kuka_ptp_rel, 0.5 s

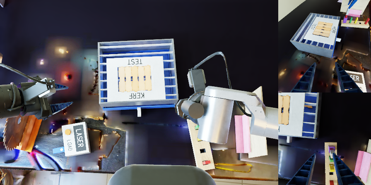R joints -66 -65 72 -126 -55 75 -18, 345 -158 160, 27 5 -96, 19 -98 1, 40. L joints -13 74 -24 -97 -55 -50 -9, 364 226 187, 28 -75 -60, -94 -34 0, 45. Camera 134 2 1142, 25 1 -97, 2 -100 0

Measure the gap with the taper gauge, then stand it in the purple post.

R: PTP_REL {A1 1.25, A2 -2.64, A3 0.08, A4 1.09, A5 -1.17, A6 -2.67, A7 -3.66}
R: GRIP(40.0)
L: GRIP(45.7)
